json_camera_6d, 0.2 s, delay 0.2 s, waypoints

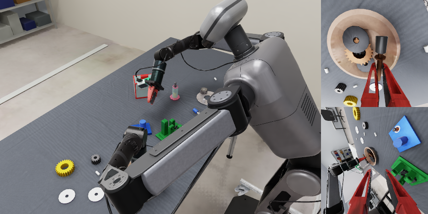R -42 -32 1193, -25 95 -18, 39 26 88, 31. L -80 276 991, 1 77 63, 17 62 -76, 11. Camera 906, 0 -78 -63
{"right": {"position": [-0.042, -0.032, 1.193], "rotation": [-0.888, -0.148, 0.435, 0.389, 0.262, 0.883], "gripper": 0.031}, "left": {"position": [-0.080, 0.276, 0.991], "rotation": [0.985, -0.115, 0.126, 0.170, 0.624, -0.763], "gripper": 0.011}}

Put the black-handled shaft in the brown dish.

{"right": {"position": [-0.042, -0.032, 1.194], "rotation": [-0.887, -0.145, 0.439, 0.392, 0.266, 0.881], "gripper": 0.033}, "left": {"position": [-0.080, 0.291, 1.000], "rotation": [0.985, -0.115, 0.125, 0.170, 0.623, -0.764], "gripper": 0.000}}
